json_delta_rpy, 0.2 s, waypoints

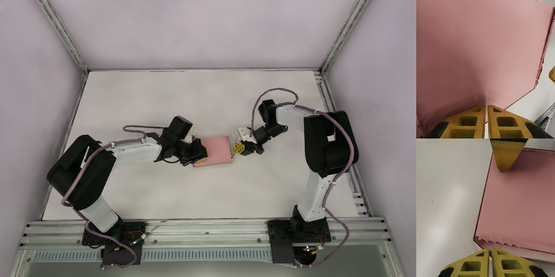R 278 -115 59, -24 75 -62, 95 31 1, 0. L 260 4 52, 11 -66 -74, 13 -73 67, 0. Camera -112 -3 852, 49 -1 -87, -1 -100 0

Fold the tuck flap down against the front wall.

{"right": {"position": {"x": 1.7, "y": 1.0, "z": -10.0}, "rotation": {"roll": -0.5, "pitch": 0.2, "yaw": 0.0}}, "left": {"position": {"x": -1.6, "y": 1.1, "z": -5.7}, "rotation": {"roll": 0.8, "pitch": 0.8, "yaw": -0.1}}}
